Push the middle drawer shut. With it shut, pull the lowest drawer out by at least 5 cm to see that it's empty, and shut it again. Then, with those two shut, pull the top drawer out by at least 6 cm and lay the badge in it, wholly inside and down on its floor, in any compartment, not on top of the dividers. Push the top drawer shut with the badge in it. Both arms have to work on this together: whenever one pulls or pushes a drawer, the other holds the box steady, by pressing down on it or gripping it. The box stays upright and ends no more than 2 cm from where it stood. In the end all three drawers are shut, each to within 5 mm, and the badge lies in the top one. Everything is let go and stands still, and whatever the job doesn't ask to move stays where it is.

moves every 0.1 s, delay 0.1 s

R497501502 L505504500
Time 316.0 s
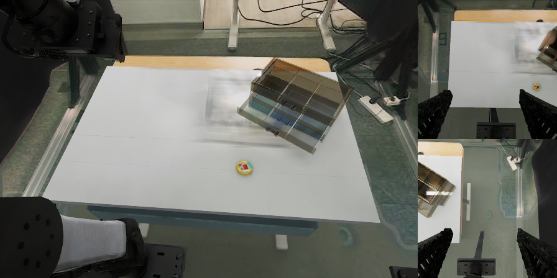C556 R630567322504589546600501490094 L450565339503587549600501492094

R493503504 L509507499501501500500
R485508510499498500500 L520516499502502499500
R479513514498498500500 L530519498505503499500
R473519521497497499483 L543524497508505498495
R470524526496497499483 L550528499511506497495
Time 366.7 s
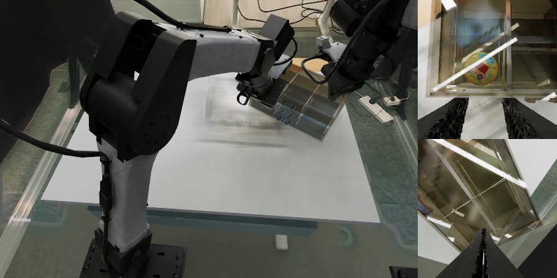C556 R575615357495599511595502532003 L535624366530587538580499440048

R506534483489499496500 L502499502
R506534483489499496500 L502499502
R506534483489499496500 L502499502
R506534483489499496500 L501499502
R506534483489499496500 L501499502
R506534483489499496500 L501498502
R506534483489499496500 L501499502
R506534483489499496500 L501498502
R506534483489499496500 L501499502
R506534483489499496500 L501499502
R506534483489499496500 L501499502
R506534483489499496500 L501499502
R506534483489499496500 L501499502
R506534483489499496500 L501499501
R506534483489499496500 L501499501
R506534483489499496500 L501499502
R505528486492499497500 L498498498
R504523489494499497500 L496498494
R502512494499499499500 L488496485
R500501499503499501500 L481494476
R500488498504499501500 L473484465500500500540
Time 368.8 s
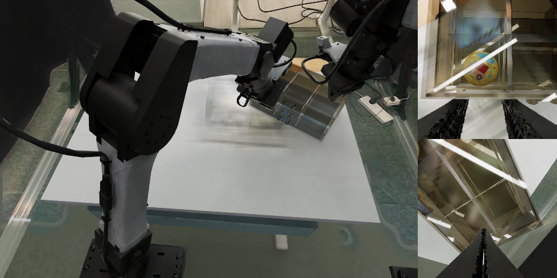C556 R575615357494599511595502532003 L535625366531586540579499439048

R501476498504499501500 L467474458499500501540
R507464493506499502540 L468471459498500502528
R513452490510499503540 L469476460496500503508
R520450486511499504540 L471486461493500505500
R524453483511499504540 L470496460490500507500
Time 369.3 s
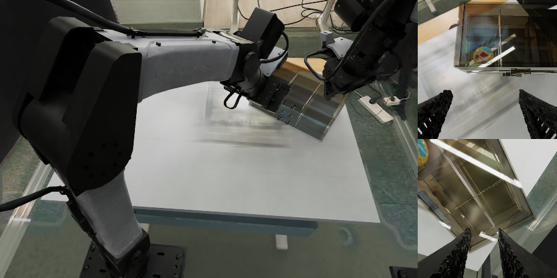C556 R576608356493598517595502533051 L529610359537580547579499439093

R524468485508499503540 L471504461489500509500
R518481487505498502525 L472508463489500509500
R509490491503497501509 L474512466489500509500
R504491493503497502500 L476514468489500509500
R503490495503498502500 L478514470489500509500
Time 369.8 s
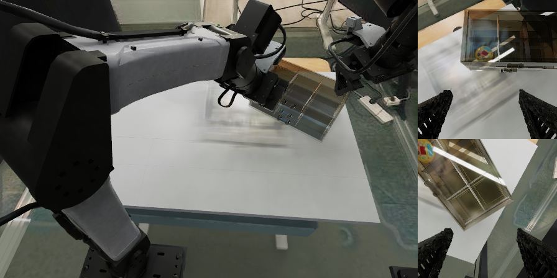C556 R582602353492598521595501532094 L527607357537580547579499439093

R503489495503498502500 L478514470489500509500
R503489496504498502500 L478514471489500508500
R503488496504498502500 L479513471490500508500
R502489497504499502500 L480512474491500508500
R501492500503499502500 L484511479492500507500
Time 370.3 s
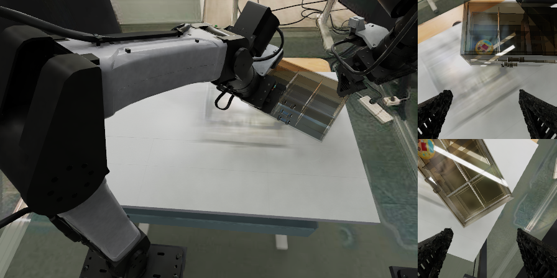C556 R582600351491597521594501533094 L525608354535582545579499439093

R500498501 L488511485493500506500
R499502503 L491511488493500505500
R499502503 L493508491495500503500
R499501503 L496505495497500502500
R499501503 L498503498
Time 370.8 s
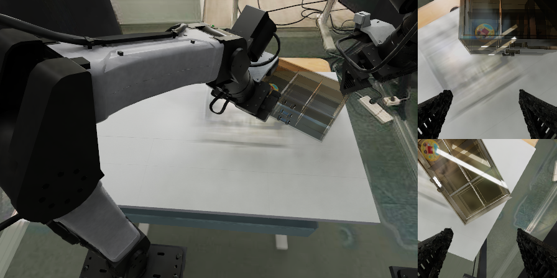C556 R583599351490597523594502534094 L521610349531586540579500439093

R499501502
R500501501
hold
hold
hold
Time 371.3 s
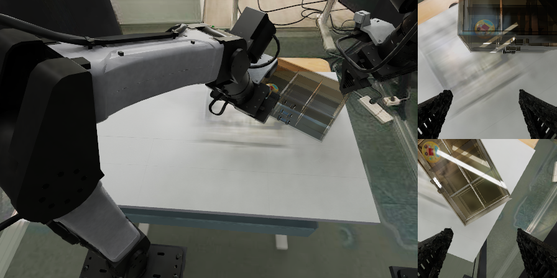C556 R582599351490597523594502534094 L521610349530587539579500439093

hold
hold
hold
hold
hold
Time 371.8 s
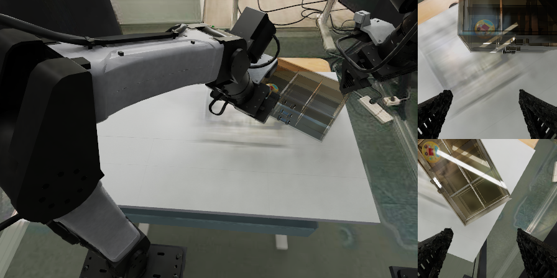C556 R582599351490597523594502534094 L521610349530587539579500439093

hold
hold
hold
hold
hold
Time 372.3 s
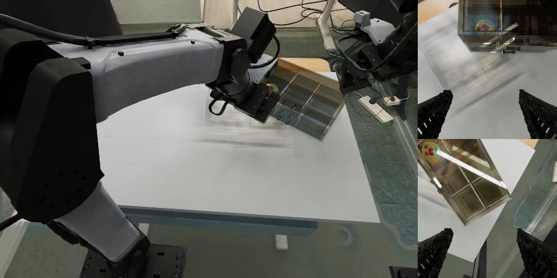C556 R582599351490597523594502534094 L521610349530587539579500439093

done
